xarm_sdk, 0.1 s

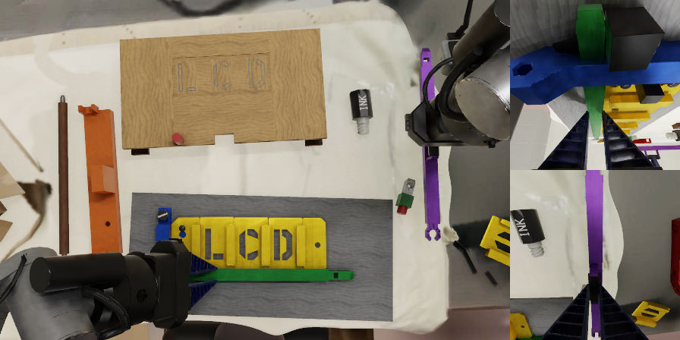R 413 -286 82, 0 -8 -100, 1 -100 8, 14. L 207 52 15, 0 -54 -84, 100 0 0, 19. Camera 304 1 749, 10 -3 -100, 0 -100 3
right.set_servo_cartesian([412.7, -285.7, 81.6, 175.3, -0.1, 0.5])
right.set_gripper_position(112)
left.set_servo_cartesian([206.7, 51.9, 14.9, 179.9, 32.5, 90.2])
left.set_gripper_position(156)

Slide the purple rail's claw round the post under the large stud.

right.set_servo_cartesian([399.2, -264.6, 84.2, 175.3, -0.7, -4.5])
right.set_gripper_position(0)
left.set_servo_cartesian([206.6, 51.8, 14.9, 179.8, 32.5, 90.1])
left.set_gripper_position(0)
